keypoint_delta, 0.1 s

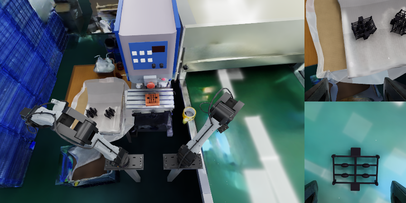R 441 1058 448, 25 96 14, 51 -1 -86, 82. L -488 822 399, 9 84 53, 99 -1 -16, 61. Camera 1106, -1 85 52, 100 1 0

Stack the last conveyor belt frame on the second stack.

R503499500507498498500498505 L500500500505500499496500501
